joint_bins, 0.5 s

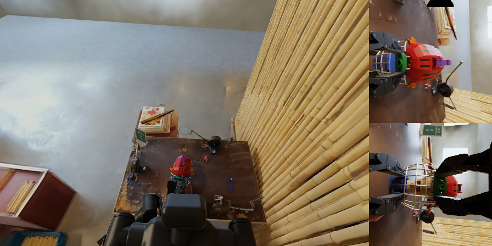R joints 1 -7 67 -83 -2 -15 -73, 355 32 62, 99 -10 -10, -10 -99 0, 45. L joints 4 26 -34 -147 57 55 68, 370 31 161, 81 -14 -57, -17 -98 0, 45. Camera -99 -3 1261, 66 1 -75, 5 -100 2

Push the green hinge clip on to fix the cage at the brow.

128 128 128 128 128 128 128 0 125 126 129 131 130 129 128 0
